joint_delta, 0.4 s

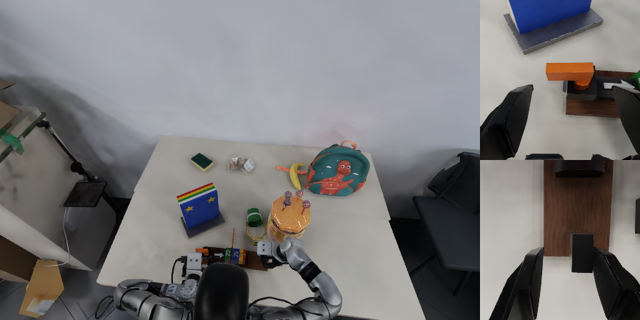R joints -50 -70 42 -14 20 35 67, 244 -142 44, -4 43 -90, 100 -1 -5, 36. L joints -38 66 -77 -58 -65 -5 89, 222 113 76, 85 1 -53, 3 -100 3, 67. Camera -78 -38 1030, 64 3 -77, 8 -100 3

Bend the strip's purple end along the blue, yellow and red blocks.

R498520506511481504471501 L500500500500500500500501
